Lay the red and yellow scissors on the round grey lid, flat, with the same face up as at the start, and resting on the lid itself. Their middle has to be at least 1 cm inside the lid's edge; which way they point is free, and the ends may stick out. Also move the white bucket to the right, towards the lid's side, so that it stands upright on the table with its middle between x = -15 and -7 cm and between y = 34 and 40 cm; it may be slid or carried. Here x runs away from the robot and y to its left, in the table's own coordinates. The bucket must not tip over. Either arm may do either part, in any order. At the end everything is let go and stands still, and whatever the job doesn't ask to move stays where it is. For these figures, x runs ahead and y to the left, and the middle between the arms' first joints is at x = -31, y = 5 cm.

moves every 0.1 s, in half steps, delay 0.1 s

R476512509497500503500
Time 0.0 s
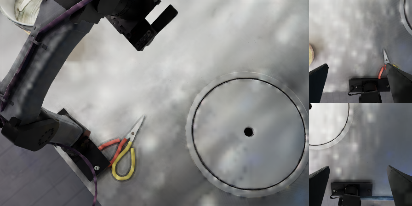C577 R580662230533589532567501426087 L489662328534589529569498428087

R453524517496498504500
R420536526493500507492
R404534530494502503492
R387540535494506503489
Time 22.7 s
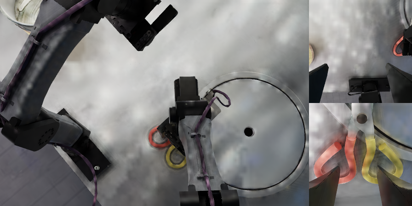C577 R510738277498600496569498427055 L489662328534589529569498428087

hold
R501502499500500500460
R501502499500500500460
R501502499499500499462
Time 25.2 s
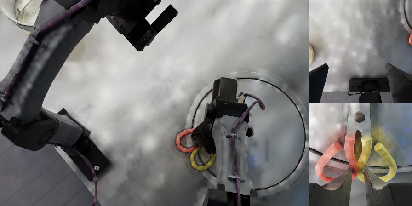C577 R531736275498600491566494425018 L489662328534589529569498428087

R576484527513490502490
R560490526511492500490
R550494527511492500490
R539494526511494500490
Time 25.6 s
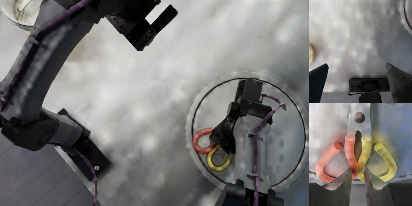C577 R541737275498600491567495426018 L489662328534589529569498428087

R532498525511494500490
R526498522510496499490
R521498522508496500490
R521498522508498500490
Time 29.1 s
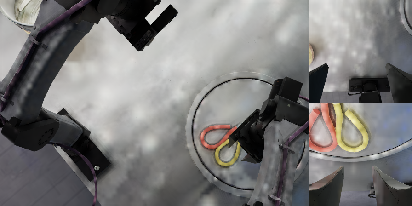C577 R553719270495599490567496426042 L489662328534589529569498428087

R539428477514492495500
R530436482514494495500
R520446492514494495500
R510454499513496493500
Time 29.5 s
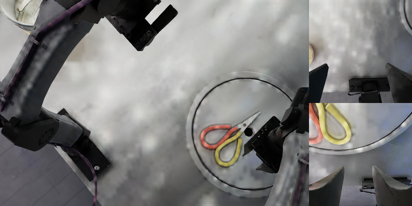C577 R559713265495599491567497426042 L489662328534589529569498428087

R506460503511496495500
R503462503511496495500
R503464506513498493500
R503464506513498493500
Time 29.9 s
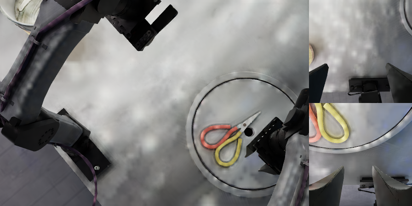C577 R560711264495599491568497427042 L489662328534589529569498428087

R501468504511498495500
R501480504506498497500
R500494503
hold
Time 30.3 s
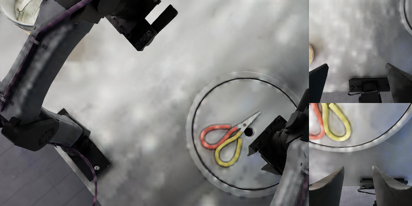C577 R560707265498600496569499427042 L489662328534589529569498428087

R499504499
R499504499
R499504499
R500504500
R500504500
R500504500
R500504500
R500504500
R500504500 L474506508498498504494
R500504500 L447512517496498507494
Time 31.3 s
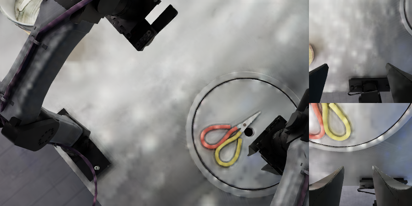C577 R560707265498600496569499428042 L489662328533589529569498428086

R500504500 L413522525493498513488
R500504500 L397528529493502515491
L382532532491506517484
R500504500 L372534536492508518489
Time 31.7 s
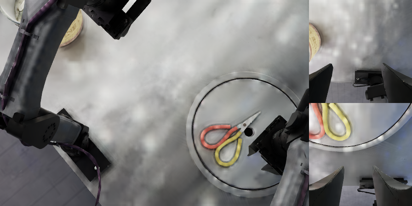C577 R560707265498600496569499428042 L474665333525593528575499434071

R500504500 L367540541491510520483
L367546541487512521489
L380556537485514519493
L393562533488514517500
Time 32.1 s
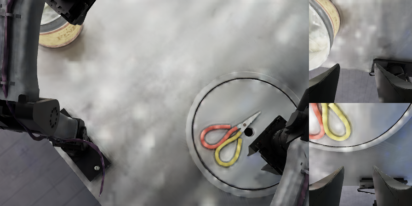C577 R560707265498600496569499428042 L450671340515596523578503437052

L417566526493514515500
L433564520493510515500
L454554510493510513500
L464546506494506511500
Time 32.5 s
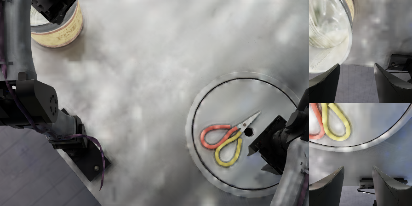C577 R560707265498600496569499428042 L437680344509598519576505435051

L477530502496506507500
L486516500497504506500
L492508500
L494506500
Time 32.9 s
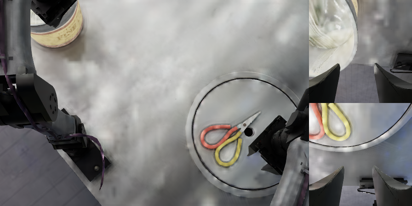C577 R560707265498600496569499428042 L435684345507598517575507434051

L494506500
L494506500
L496504501
L497502500
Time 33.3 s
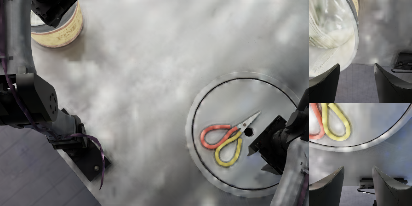C577 R560707265498600496569499428042 L434685345506598517574507433051

hold
hold
L498514504
L498528507
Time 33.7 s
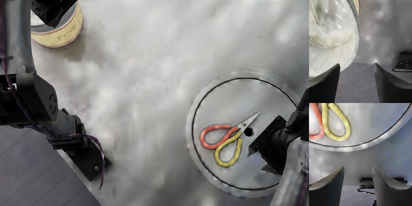C577 R560707265498600496569499428042 L434685345506598517574507433051

L500544508
L503552509
L503558509
L505562509
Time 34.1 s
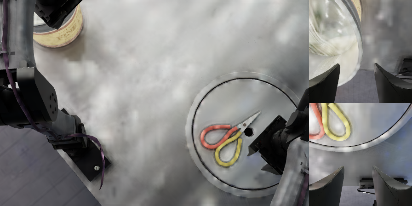C577 R560707265498600496569499428042 L434693347505598518574508433051

L507560507
L508558506
L508548503
L508540503
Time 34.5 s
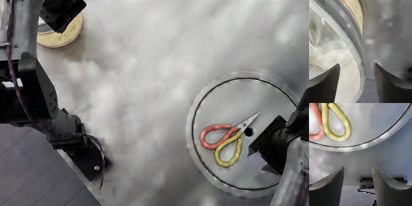C577 R560707265498600496569499428042 L433703349505598518574508433051

L510530502
L510522502
L511514500
L510506502
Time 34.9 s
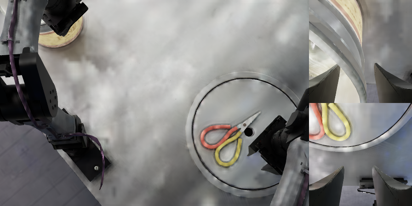C577 R560707265498600496569499428042 L433708349505598517574508433051

L511504500
L511502500
L511502500
L511502500
L508502500
L506502500
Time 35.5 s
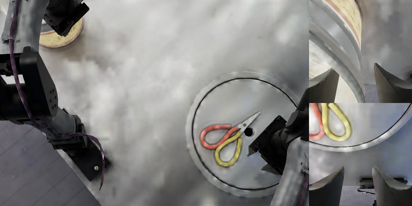C577 R560707265498600496569499428042 L434708350505598517574508433051

hold
hold
hold
L500500500499500499460
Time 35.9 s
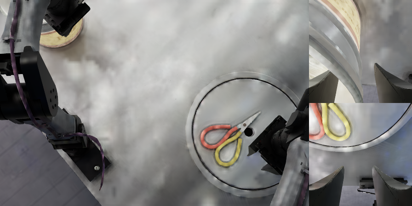C577 R560707265498600496569499428042 L434708349505598517574507433051

L500500500499500499460
L500500500500500500467
L500498500500500500488
L500496500500500500492
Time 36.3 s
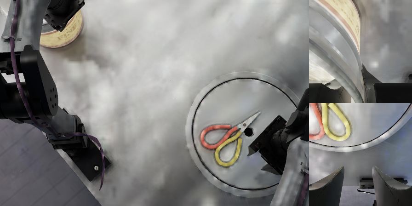C577 R560707265498600496569499428042 L434709349506599516574507433010

L499496501501500501492
L499496501501502501492
hold
L499496501
hold
L499496501
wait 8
L500484500
L500470500
L501448504
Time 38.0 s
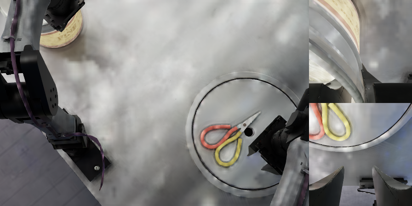C577 R560707265498600496569499428042 L435709349506599515574506433009

L500426508
L511418497510498504493
L526416486515496505493
L546422467521496505493
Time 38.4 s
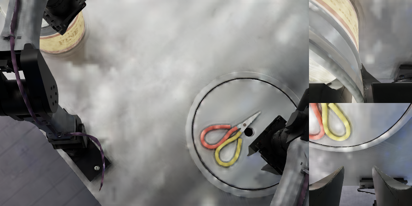C577 R560707265498600496569499428042 L437706345508599507573499431008

L562426446524494505493
L573432425525494503494
L574434421525492503494
L568438424527488505493
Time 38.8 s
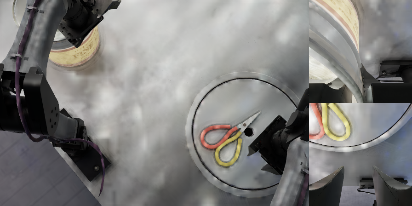C577 R560707265498600496569499428042 L450703333509600503570496429008

L565444429528486506493
L560448432528482506493
L554448435530478505493
L545456446531476506493
